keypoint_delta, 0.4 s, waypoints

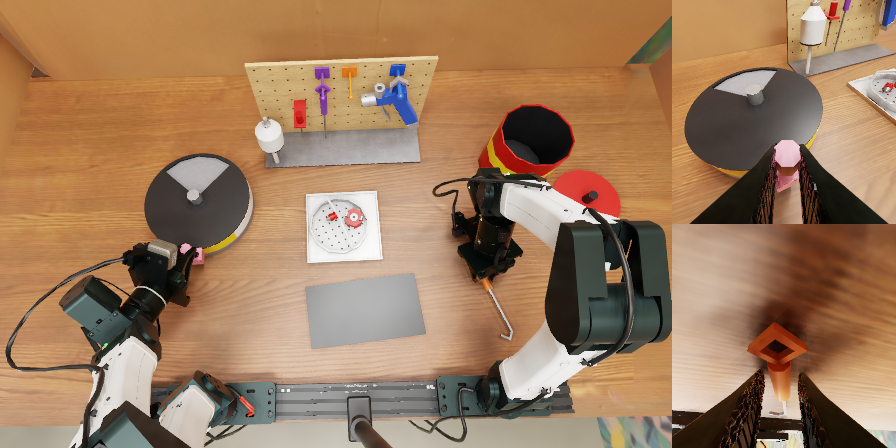R 293 786 167, 13 93 -35, 93 0 36, 30. L -293 700 193, 28 42 86, 95 3 -33, 18. Camera 801, -1 94 34, 100 1 0

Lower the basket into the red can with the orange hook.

R500500500527500510472500489 L500500500483499506517500494
